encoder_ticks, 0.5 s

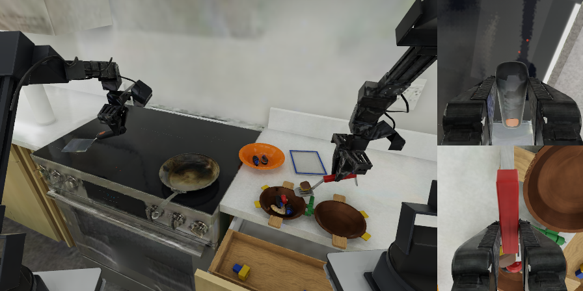R joints -14 22 26 7 39 73, 364 -366 116, 3 6 -100, -100 7 -3, 16. L joints -5 45 -32 5 66 99, 581 284 175, 14 4 -99, -96 23 -13, 28. Camera -186 16 596, 84 -6 -54, -8 -100 0
1889,2297,2349,2127,2489,2875,16,1993,2565,1686,2101,2803,3174,28

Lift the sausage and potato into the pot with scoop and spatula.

2046,2261,2371,1809,2528,3261,0,1943,2667,1735,2381,2665,3140,0
